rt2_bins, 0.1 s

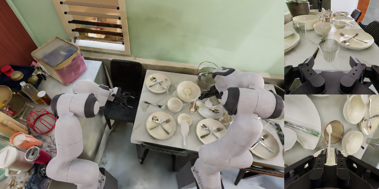R 486 -471 92, 6 56 -83, -18 82 54, 19. L 514 79 55, -22 -88 -42, -97 23 2, 85. Camera -172 43 1152, 57 -4 -82, -9 -100 -1

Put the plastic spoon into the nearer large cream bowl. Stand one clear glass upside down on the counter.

0 129 127 127 128 129 126 199 129 126 126 126 128 127 0
